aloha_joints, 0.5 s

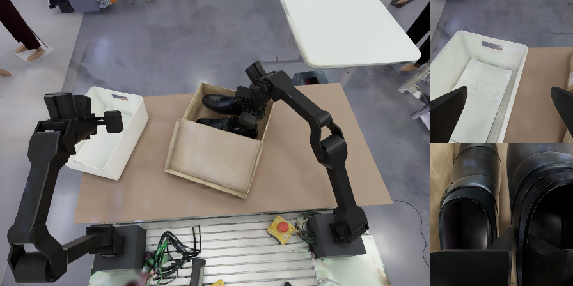R joints 29 136 131 -64 -14 -38, 459 -98 114, 19 37 -91, 93 -37 4, 2. L joints -1 69 73 -44 0 -1, 348 384 287, 77 -2 -64, -2 -100 1, 86. Camera -116 34 902, 49 -1 -87, -6 -100 -2
[-0.019, 1.206, 1.276, -0.772, 0.005, -0.011, 1.00, 0.500, 2.382, 2.288, -1.116, -0.236, -0.660, 0.02]

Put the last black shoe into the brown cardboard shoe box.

[-0.019, 1.206, 1.276, -0.772, 0.005, -0.011, 1.00, 0.497, 2.423, 2.242, -1.071, -0.234, -0.665, 0.00]
